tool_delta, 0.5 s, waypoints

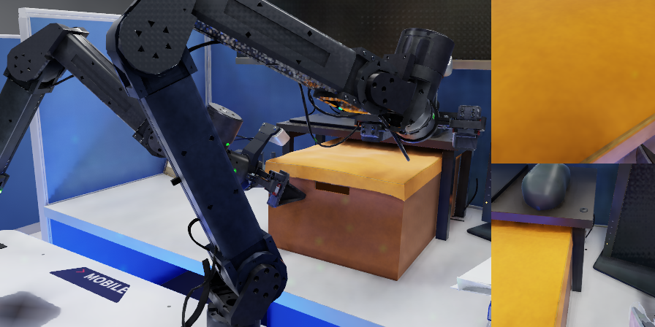R 274 121 717, 47 31 83, 87 0 -50, 87. L 76 244 823, 84 41 35, 39 0 -92, 88. Camera 357, 0 23 97, 100 0 0

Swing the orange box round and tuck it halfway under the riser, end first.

R500500500500500500501 L499495513499498502500
